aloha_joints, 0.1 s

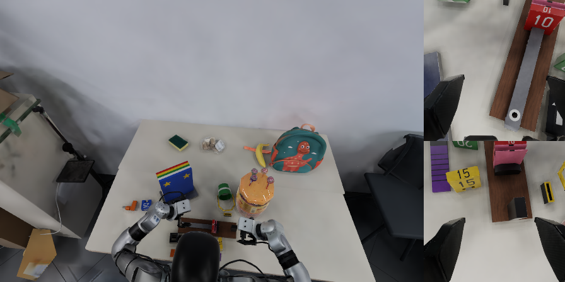R joints -14 -76 1 -24 30 27 66, 222 -156 90, 12 62 -77, 99 -12 6, 66. L joints -45 54 -22 -26 -24 59 -53, 279 71 81, 23 -64 -73, -96 -29 -5, 80. Camera -78 -38 1030, 64 3 -77, 8 -100 3
[-0.788, 0.946, -0.377, -0.454, -0.413, 1.036, -0.932, 0.99, -0.247, -1.330, 0.015, -0.416, 0.522, 0.473, 1.156, 0.81]

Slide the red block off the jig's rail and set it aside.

[-0.962, 0.865, -0.558, -0.445, -0.376, 1.139, -0.944, 0.94, -0.582, -1.302, 0.322, -0.345, 0.398, 0.589, 1.217, 0.66]
